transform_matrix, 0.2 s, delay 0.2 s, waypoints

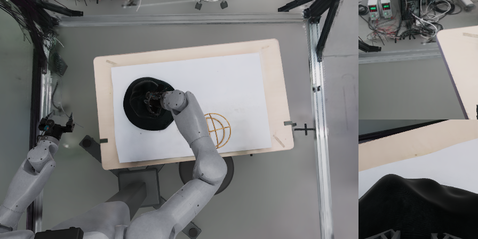R 490 -177 161, 28 65 -71, 92 -39 0, 14. L 454 205 175, 80 -11 -59, -15 -99 -3, 83. Camera 257 -310 1391, 9 -1 -100, -11 -99 0
right matrix: 0.270 0.922 0.277 0.490 0.652 -0.387 0.652 -0.177 0.708 0.005 -0.706 0.161; gripper: 0.014
left matrix: 0.578 -0.154 0.801 0.454 -0.113 -0.988 -0.108 0.205 0.808 -0.028 -0.588 0.175; gripper: 0.083

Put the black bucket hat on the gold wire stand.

right matrix: 0.269 0.923 0.273 0.490 0.654 -0.384 0.652 -0.177 0.707 0.003 -0.707 0.181; gripper: 0.000
